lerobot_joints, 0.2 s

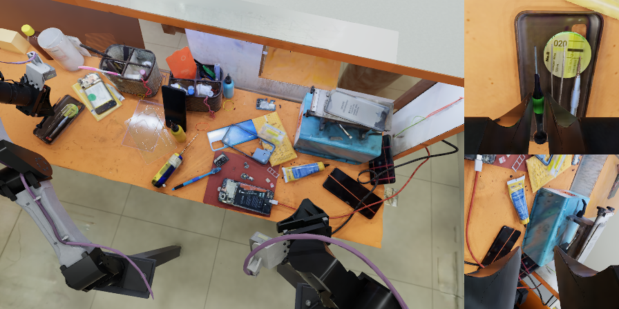R joints 56 56 49 -43 21 -63, 219 -152 200, 64 30 -70, 67 23 71, 36. L joints 40 159 158 -78 21 62, 434 639 39, 37 -15 -92, -40 -92 -1, 13. Camera 154 1 774, 28 4 -96, 15 -99 0
{"right_j1.pos": 55.8, "right_j2.pos": 55.9, "right_j3.pos": 49.2, "right_j4.pos": -42.5, "right_j5.pos": 21.4, "right_j6.pos": -63.1, "right_grip.pos": 41, "left_j1.pos": 40.4, "left_j2.pos": 158.5, "left_j3.pos": 158.2, "left_j4.pos": -78.2, "left_j5.pos": 20.7, "left_j6.pos": 62.1, "left_grip.pos": 15}

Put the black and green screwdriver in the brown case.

{"right_j1.pos": 55.8, "right_j2.pos": 55.9, "right_j3.pos": 49.2, "right_j4.pos": -42.5, "right_j5.pos": 21.4, "right_j6.pos": -63.1, "right_grip.pos": 41, "left_j1.pos": 40.9, "left_j2.pos": 160.3, "left_j3.pos": 160.3, "left_j4.pos": -78.4, "left_j5.pos": 19.1, "left_j6.pos": 61.9, "left_grip.pos": 0}
